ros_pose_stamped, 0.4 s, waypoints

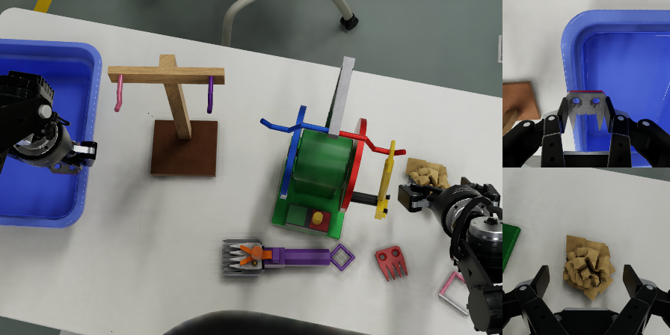R 486 -190 72, 60 15 -78, 25 -97 1, 87. L 343 415 133, 11 8 -99, -20 98 6, 46. Camera 78 32 1034, 35 9 -93, 25 -97 0
right_pose: {position: {x: 0.4861, y: -0.1902, z: 0.0718}, orientation: {x: -0.936, y: -0.121, z: -0.327, w: 0.038}}
right_gripper: {position: 0.0874}
left_pose: {position: {x: 0.3429, y: 0.4154, z: 0.1334}, orientation: {x: -0.097, y: 0.993, z: 0.036, w: 0.057}}
left_gripper: {position: 0.0460}

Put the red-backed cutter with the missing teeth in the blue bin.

right_pose: {position: {x: 0.4860, y: -0.1903, z: 0.0716}, orientation: {x: -0.936, y: -0.122, z: -0.327, w: 0.037}}
left_pose: {position: {x: 0.3305, y: 0.5180, z: 0.0952}, orientation: {x: -0.287, y: 0.950, z: 0.079, w: 0.094}}
left_gripper: {position: 0.0004}
